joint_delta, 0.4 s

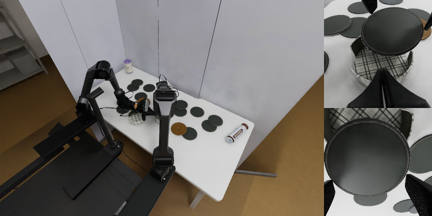R joints 34 114 -78 -16 65 -48, 312 -133 82, 1 -26 -96, 100 2 0, 96. L joints -46 120 -36 8 -52 1, 279 -32 48, 49 -72 -49, -82 -57 0, 0. Camera -265 -489 890, 54 39 -74, 59 -81 0

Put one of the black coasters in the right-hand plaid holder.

R505509486487510478484 L499496499496518499500
